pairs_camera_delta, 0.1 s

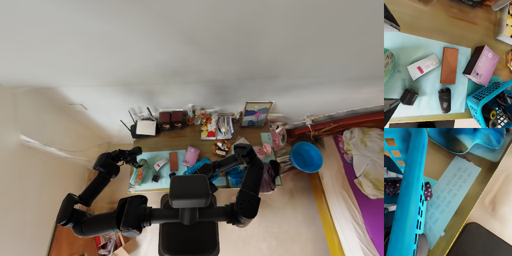R 124 350 1301, 28 18 94, -77 62 11, 37. L -339 209 1161, 48 25 84, 20 90 -38, 90. Camera 1396, 1 -39 -92

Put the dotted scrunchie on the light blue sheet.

R: position x=+6 y=-4 z=+5 rotation rx=+0.1 ry=+0.0 rz=+0.1 grip=-1 | L: grip=-1
